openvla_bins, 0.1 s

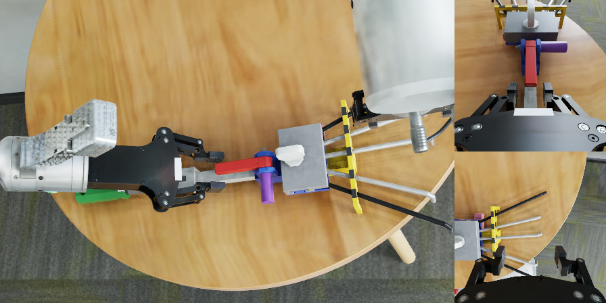R 165 -38 604, 27 11 96, 96 -15 -25, 57. L -20 23 745, 95 5 30, 5 95 -32, 27. Camera 715, -29 -29 -91

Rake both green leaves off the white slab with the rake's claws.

139 127 124 128 128 128 212 128 128 128 128 128 128 103
